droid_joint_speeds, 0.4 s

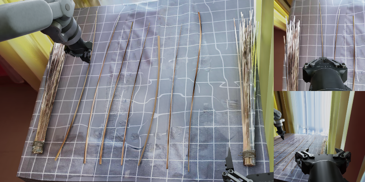R joints -132 75 35 135 9 7 -3, 300 -218 177, 96 15 -25, 16 -99 2, 102. L joints -24 -68 120 -47 -154 41 -16, 667 307 17, 20 9 -98, 4 -100 -8, 2. Camera -8 -197 869, 52 30 -80, 14 -96 -26

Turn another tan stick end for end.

[0.00, 0.00, 0.00, 0.00, 0.00, 0.00, 0.00, 0.00, 0.03, 0.03, -0.12, 0.03, 0.06, 0.04, -0.05, 0.74]
